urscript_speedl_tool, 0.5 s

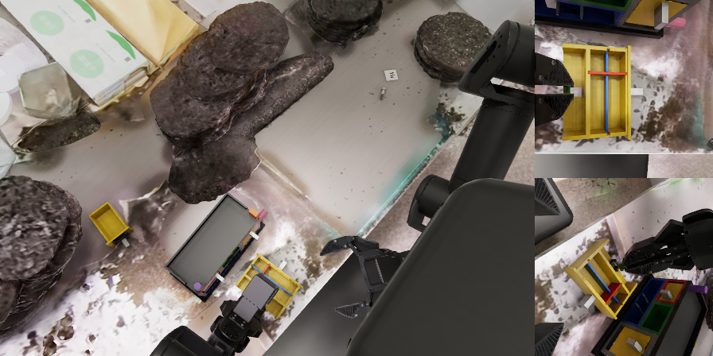R 116 862 57, -74 66 -16, -23 -2 97, 108. L -28 900 14, 24 91 34, 80 1 -60, 11. Camera 946, 0 95 31, 100 0 0

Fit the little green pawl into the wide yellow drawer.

speedl(in_tool([-0.027, -0.017, 0.003, -0.07, 0.04, 0.09]), a=5) # right
rq_move(0) # right
speedl(in_tool([0.000, 0.000, 0.000, 0.00, 0.00, 0.00]), a=5) # left
rq_move(255) # left
